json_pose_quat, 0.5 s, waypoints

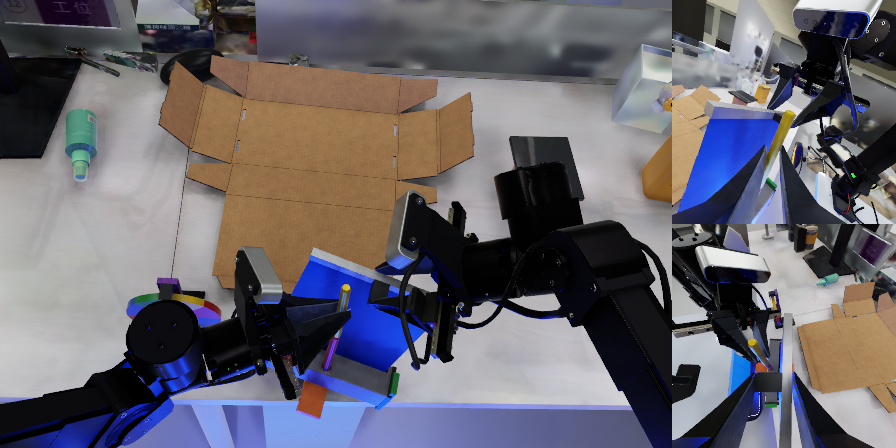R 286 -80 250, 8 79 -61, 99 -15 -7, 38. L 265 -34 220, 41 -91 2, -83 -37 41, 15. Camera -4 -1 857, 51 -3 -86, 6 -100 7
{"right": {"position": [0.286, -0.080, 0.250], "rotation": [0.309, -0.692, -0.573, -0.312], "gripper": 0.038}, "left": {"position": [0.265, -0.034, 0.220], "rotation": [0.507, 0.654, -0.246, 0.505], "gripper": 0.015}}

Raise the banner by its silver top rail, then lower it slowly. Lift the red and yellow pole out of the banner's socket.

{"right": {"position": [0.299, -0.113, 0.164], "rotation": [0.226, -0.736, -0.573, -0.280], "gripper": 0.000}, "left": {"position": [0.302, -0.006, 0.216], "rotation": [0.497, 0.694, -0.119, 0.507], "gripper": 0.000}}
